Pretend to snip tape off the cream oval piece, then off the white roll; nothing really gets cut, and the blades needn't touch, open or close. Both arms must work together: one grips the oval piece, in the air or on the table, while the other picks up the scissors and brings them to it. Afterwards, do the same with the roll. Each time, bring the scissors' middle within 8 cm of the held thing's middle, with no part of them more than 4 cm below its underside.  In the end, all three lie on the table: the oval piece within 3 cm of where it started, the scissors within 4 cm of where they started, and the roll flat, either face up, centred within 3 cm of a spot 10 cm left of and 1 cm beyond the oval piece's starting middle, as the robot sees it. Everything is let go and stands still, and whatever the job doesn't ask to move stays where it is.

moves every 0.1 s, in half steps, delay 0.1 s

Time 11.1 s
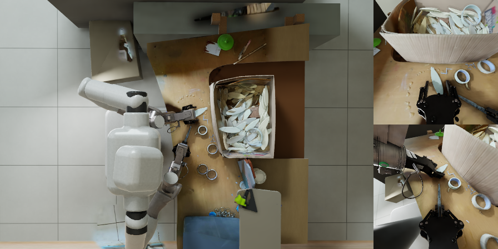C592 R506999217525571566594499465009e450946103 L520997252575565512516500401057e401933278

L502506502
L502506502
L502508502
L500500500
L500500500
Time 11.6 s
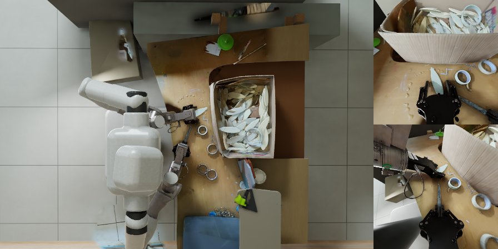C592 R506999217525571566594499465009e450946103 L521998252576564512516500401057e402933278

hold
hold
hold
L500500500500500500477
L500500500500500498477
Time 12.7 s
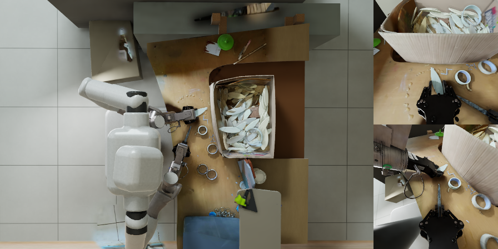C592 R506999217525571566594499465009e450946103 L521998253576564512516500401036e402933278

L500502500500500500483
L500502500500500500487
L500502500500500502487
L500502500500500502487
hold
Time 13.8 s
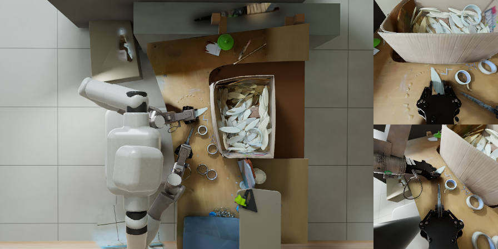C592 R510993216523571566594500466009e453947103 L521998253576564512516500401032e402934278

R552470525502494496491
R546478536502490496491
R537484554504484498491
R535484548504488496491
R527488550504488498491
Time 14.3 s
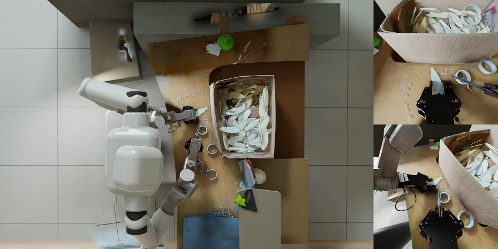C592 R521988225518570569597500475009e467950110 L521998253576564512516500401032e402934278

R519494556504486500491
R519492554504488498491
R514494532502494498491
R508496526502494498491
R506498528502492498491
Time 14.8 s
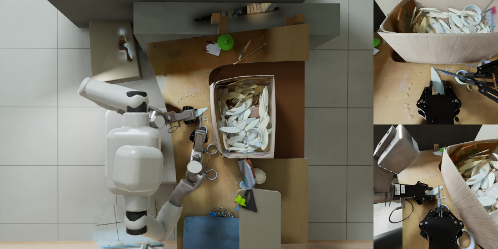C592 R525987235511568572599501484009e477952118 L521998253576564512516500401032e402934278

R506496528502494498491
R506496524502496498491
R504498520502496500491
R504498516500496500491
R504496514
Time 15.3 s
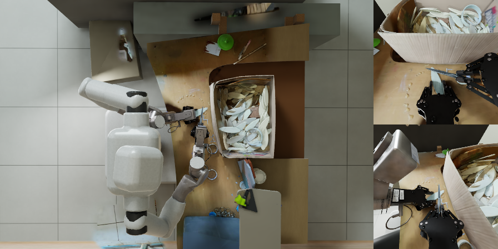C592 R525987241508567573599501488009e481952122 L521998253576564512516500401032e402934278

R502496514502496498491
R502498512
R504500512500496500491
R502498510
R504496504
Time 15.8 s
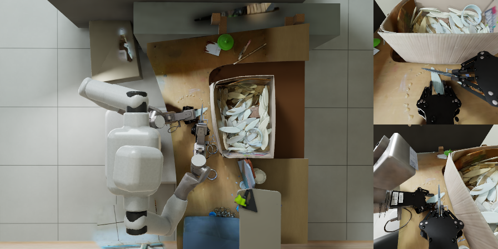C592 R526987243506567574600501491009e483952124 L521998253576564512516500401032e402934278

hold
hold
hold
R498498490 L498500500500500500521
R498496478 L498500500500500500521
R498496480 L500500500500500500516
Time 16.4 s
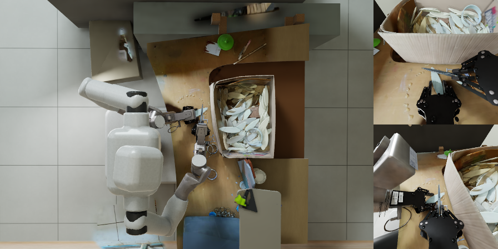C592 R526986242506567574600501492009e484952123 L521998252576564512516500401042e402933278

R500496480 L498494496500506500511
R498496476 L498488490500512500508
R500496470502502498491 L500482488500516500505
R500494470 L502478490500516500500
R500496478 L502482496500510498500
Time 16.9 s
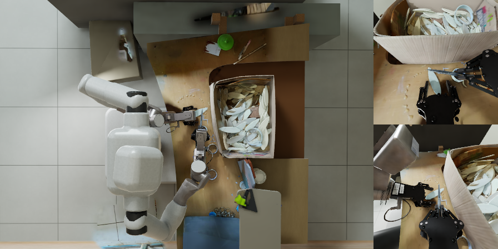C592 R525986236506567574600500491009e481950118 L521996250576565505507500400058e402932282

R502496480 L502488492500510498507
R500496476500502500491 L502490484502512500507
R500496470 L504490484502514500505
R500496470500504500491 L506488480500514498500
R500498474 L504488484500512498500
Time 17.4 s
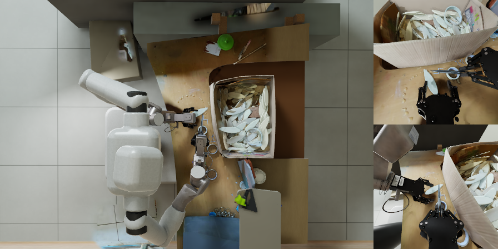C592 R525985229507567574599500490009e479949112 L521995246576565497497500400065e403931287

R502498474 L506488482500512498500
R502496472502504500491 L508490480500514498500
R502496470 L508490480500516498500
R502498470 L508490480500516498500
R504498476 L508492486500512498500
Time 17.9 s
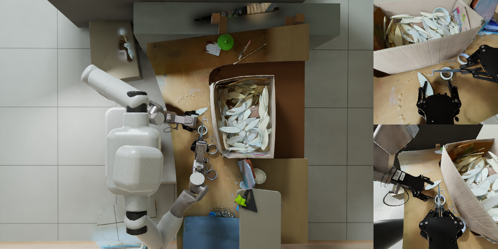C592 R526985222509567574599501488009e475946107 L521994241575565488484500401065e406931291

R502498478500504500491 L508492486500510498500
R502498476 L510492486500510498500
R502498476 L512492486500512498500
R504498478 L510494486500510498500
R502498480500502498491 L510492490500508498500
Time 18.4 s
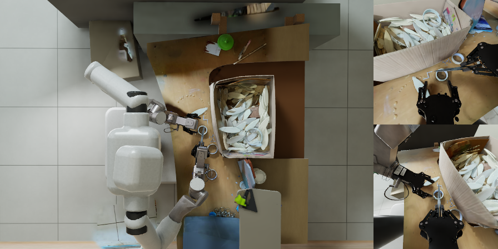C592 R526985216510567574599501486009e473944102 L522993238573565480474499403065e409932295

R502498482 L508494490500508498500
R500498486 L508494492502508498500
R502498488 L508494494502508498500
R502498488500502500491 L510494492500506498500
R502498488 L510494494500506498500
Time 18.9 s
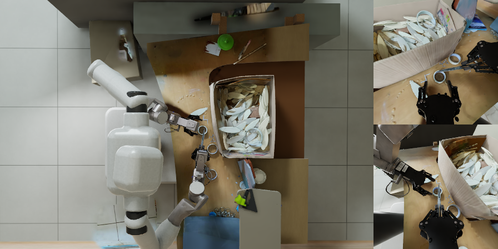C592 R527985212511567573599500485009e471942099 L524993235572566476468500405065e412934297

R502498490 L510496496
R502498490 L508498498500506498500
R502498492 L508498496
R502498492502502500491 L508496498502504498500
R502498492 L508496496500504500500
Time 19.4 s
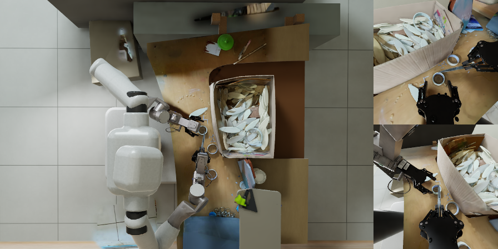C592 R527985210511567573599500484009e470941098 L525993234571565473464500407065e414935298

R502498490 L508496496500506500500
R502498490 L510496498
R502498490 L508496498500504498500
R502498492 L506498496500506498500
R502498492 L508498498502506498500
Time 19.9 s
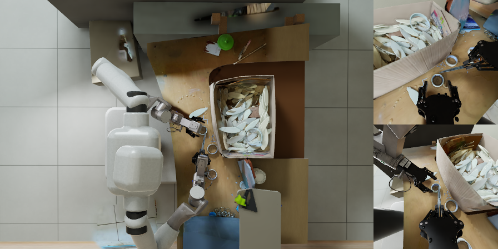C592 R527986207512567573599501484009e469940096 L526992233569565469460499408065e416936299

R500498492500502500491 L508496498
R500498496 L506496500
L502496500
L502498500
R502496500
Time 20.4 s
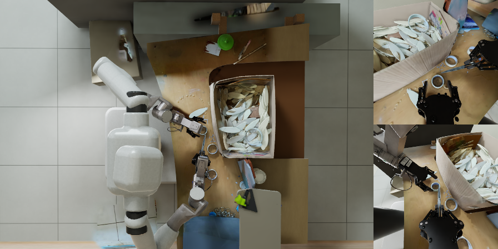C592 R527986206512567573599501483009e468939095 L527992232569565469458500409065e417936300

R502496500
hold
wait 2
L504502498
L508506496500500502500
L508508494500500504500
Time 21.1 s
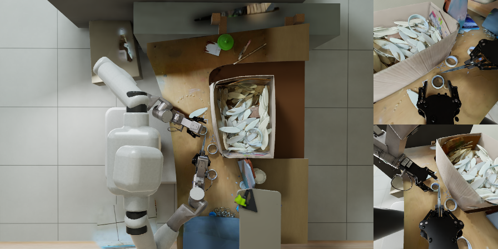C592 R527985206512567573599501483009e468939095 L527993232569566469458500409065e417936300

L508504494
L506504496502500502500
L506506496
L506504496
L504506498500500502500
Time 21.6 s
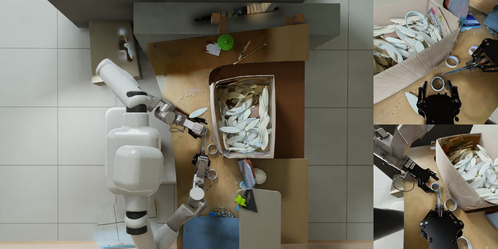C592 R528985206512567573599501483009e468939095 L529994231567567469458501409065e419939298

L502508498
L504508498500498504500
L502508498
L504506498
L504508498502500502500
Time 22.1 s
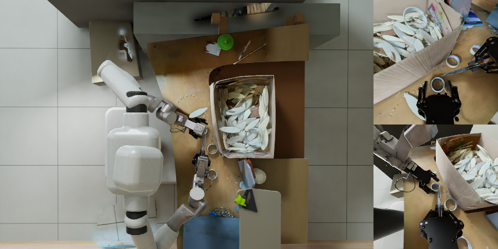C592 R528985206512567573599501483009e468939095 L530996231566569470458500409065e421941297

L504508498
L504504498
L500502500500500502468
L500500498500500502468
L502498498500498500480
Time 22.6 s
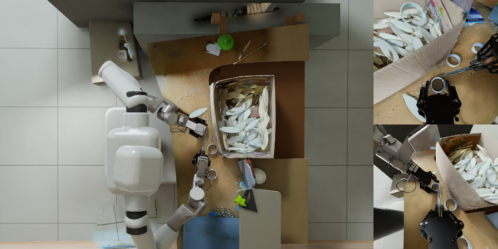C592 R528985206512567573599501483009e468939095 L530998231564571470458500409050e422942297

L502496498498498498490
L500498498498500500490
L498500500500500502490
hold
L502498500
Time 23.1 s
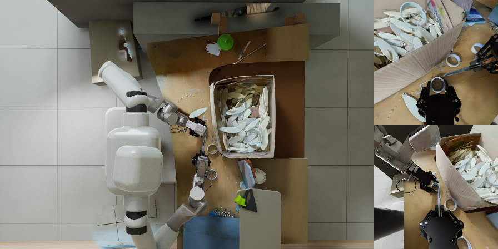C592 R528985206512567573599501483009e468939096 L530998231564571470458500409045e421942296

L502498500
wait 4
R506504524
R510506542
R507504546
R506502526
R504502522
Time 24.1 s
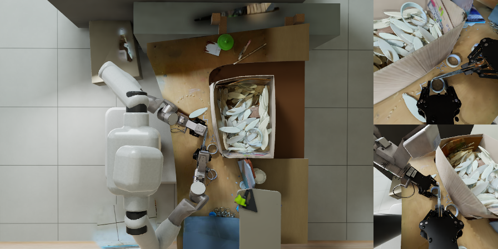C592 R529986213512567573598501483009e471943100 L530998231564571470458500409045e422942296

R506502522
R504502524
R504502518
R504502516
R504502514
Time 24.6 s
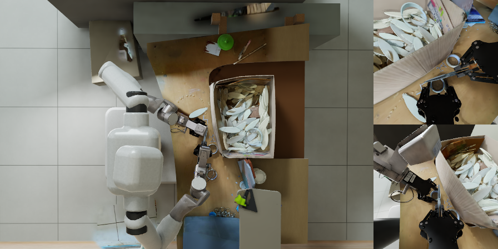C592 R530986218512567573598501483009e473945104 L530998231564570470458500409045e422942296

R502502512
R502502510
R504502512
R502504508
R500502504
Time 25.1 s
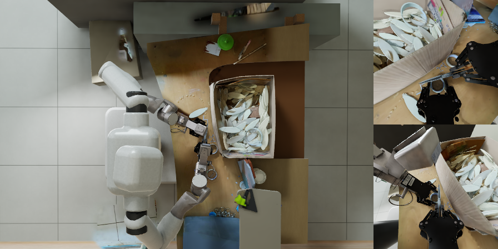C592 R530986221512567573598501483009e475946106 L530998231564570470458500409045e421942296

hold
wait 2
R496504496 L500496512
R490504492 L500492524
R486502488500502500491 L496494530
R486500488 L494494530
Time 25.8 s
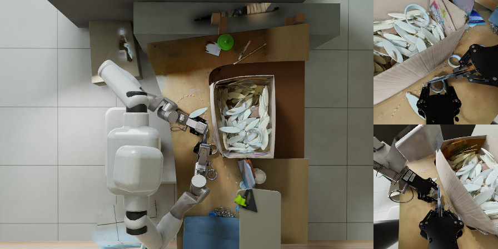C592 R529987220513567573598501482009e474946106 L530996234565570470458500409045e421941298

R486500488 L494494530
R486500490500502500491 L496494530
R486500490 L496496530
R484502488 L496496530
R490500492 L496498520
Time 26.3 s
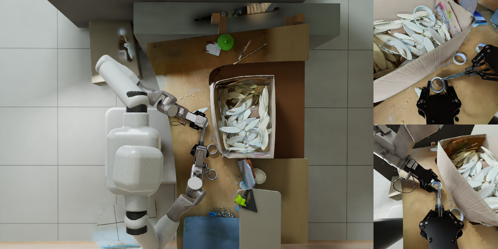C592 R526987217514567573598500481009e470945103 L530994241565570470458500409045e419936302

R490502496498502500491 L494500520
R486502498498504500491 L494500524
R480504498 L494500532
R478504498500504500491 L494498532
R480504498 L494500532
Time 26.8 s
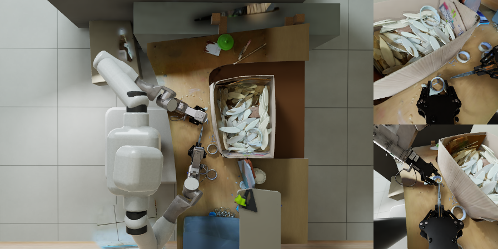C592 R523987216516568572598500479009e467945102 L529993247565570470458500409045e418931306

R478504500500502502491 L494500530
R480506498498504500491 L492500532
R480506498 L492500532
R482504500 L494502520
R486504500500502502491 L494504520
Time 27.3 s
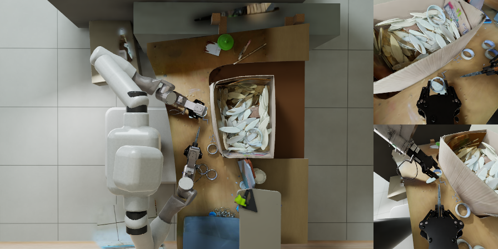C592 R519989215518568571597500476009e463945101 L529993254565570470459500409045e415925309

R484504502 L494504524
R480506502500504500491 L494506532
R480506502 L492506534
R476508502498502502491 L492506534
R478508502498504502491 L492506534
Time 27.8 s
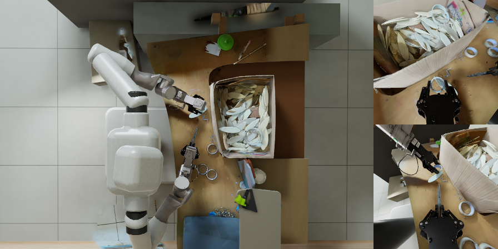C592 R515990215520569570596500473009e459945101 L528992260565570470458500409045e414921311

R478506504 L494506532
R478506504500502500491 L494506532
R486502502 L494506522
R486506502500502502491 L494508522
R488508502 L494508524
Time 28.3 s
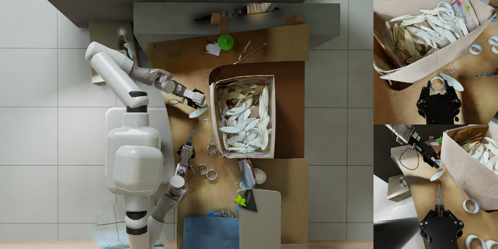C592 R511992216522569569595499470009e456945101 L527993266565570470458500409045e413917312

R486510504500502500491 L494510528
R488510502 L494510524
R486510502500502502491 L496508522e504484510
R490510502 L496508520e504484510
R490510502498502500491 L496508520
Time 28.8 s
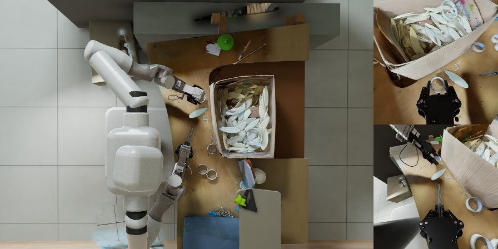C592 R509993216523570568595500468009e453945101 L527994272565570470458500409045e412914313

R492508500 L494508516
R490508502 L496506516
R492506502500502502491 L496506514
R492506502 L496506512
R492506502 L496508510
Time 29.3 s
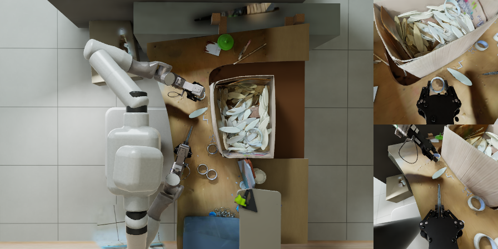C592 R507995216524570567594499467009e452945102 L527994275565570470458500409045e412913314

R494506502 L496506512
R494504500500502500491 L496506512
R494504500 L496506510
R494504502 L496506510
R496506502 L496508508
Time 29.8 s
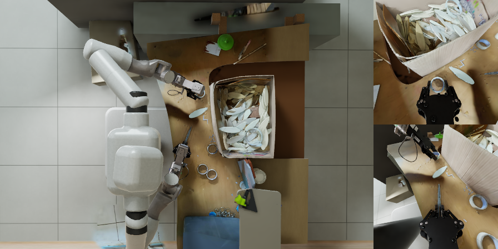C592 R506996216525570567594499465009e451945102 L526995278565570470458500409045e412912314

R498508502 L496510508
R498510500 L496512506
R498510500 L496512504
R498510500 L498512502
R498506500 L498508502
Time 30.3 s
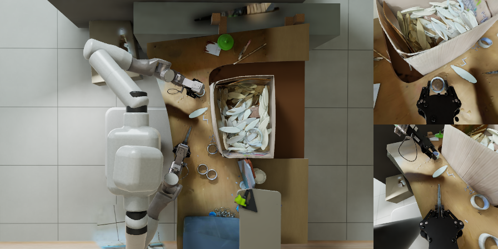C592 R506998216525570567594499465009e451945102 L526997279565570470459500409045e412912314

L498504502
hold
hold
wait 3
R498498502500500500514 L498502500500500500514
R500498502500500500509 L500502500500500500512
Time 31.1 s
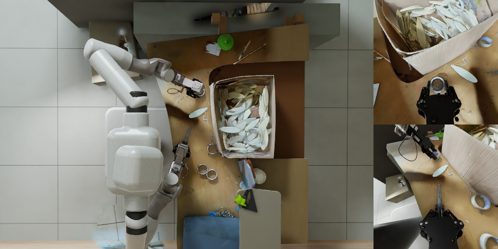C592 R506998216525570567594500466010e450945102 L526997279565570470458500409046e412912314

R500494500500500500520 L500498500500500500522
R500490498500500500513 L500496500500500500515
R500446484500500500519 L486450504500500500509
R500406470500500500512 L472406510
R504430482500500498507 L482432508
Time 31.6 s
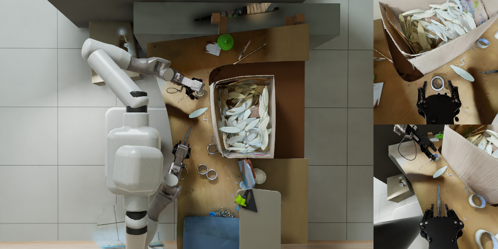C592 R506992214524571566594500465037e450944101 L524991280564570470458500409069e410909313

R502476494 L492480506e482492486
Le492506490
hold
hold
hold
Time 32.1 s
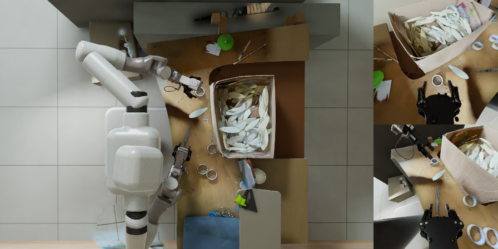C592 R506986213525571566594499465041e451943099 L522985281565570470458500409069e406905311

hold
hold
hold
hold
hold
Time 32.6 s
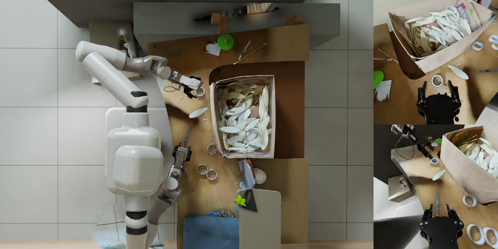C592 R506986213525571566594499465041e451943098 L523985281565570470458500409069e405905310

hold
hold
hold
hold
hold
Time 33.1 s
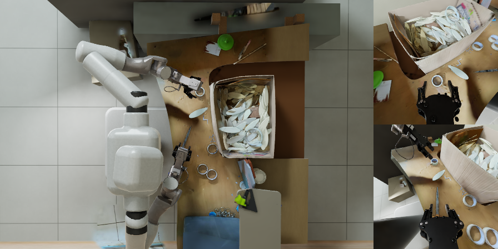C592 R506986213525571566594499465041e451943098 L523985281565570470458500409069e405905310

done
